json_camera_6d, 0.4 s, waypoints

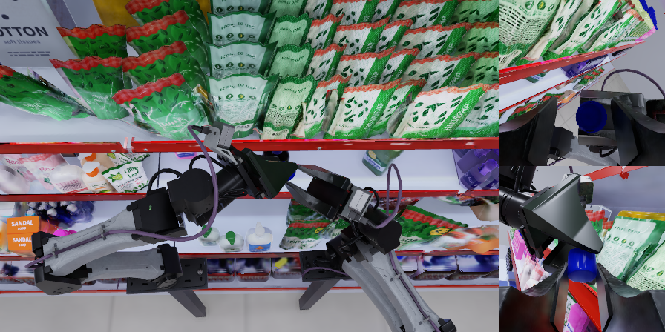R 76 14 831, -75 -42 -51, 47 -88 4, 29. L 60 -6 828, 74 -61 28, 48 19 -86, 58. Camera 1178, 0 -42 -91
{"right": {"position": [0.076, 0.014, 0.831], "rotation": [0.468, 0.216, -0.857, 0.474, -0.880, 0.037], "gripper": 0.029}, "left": {"position": [0.060, -0.006, 0.828], "rotation": [-0.469, -0.770, -0.432, 0.476, 0.192, -0.858], "gripper": 0.058}}

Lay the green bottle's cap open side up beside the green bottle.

{"right": {"position": [0.074, 0.015, 0.833], "rotation": [0.458, 0.216, -0.862, 0.481, -0.876, 0.036], "gripper": 0.000}, "left": {"position": [0.062, -0.003, 0.825], "rotation": [-0.458, -0.778, -0.430, 0.463, 0.205, -0.863], "gripper": 0.000}}
